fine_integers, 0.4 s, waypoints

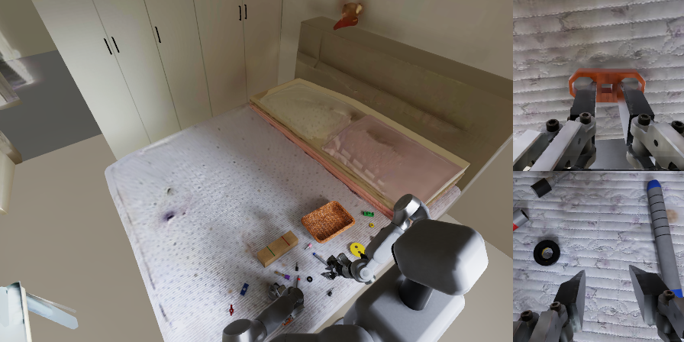R 320 -136 55, 48 9 -87, 18 -98 0, 41. L 262 172 12, -1 0 -100, -10 -99 0, 18. Camera 41 520 1495, 56 -40 -73, -58 -81 0
31990,-13591,5475,-29765,-2730,-7849,4136,26162,17195,1160,31362,-1607,-119,1764

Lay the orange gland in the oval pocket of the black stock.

31995,-13619,5467,-29762,-2731,-7853,4250,25631,17921,4690,31372,-1649,-141,0
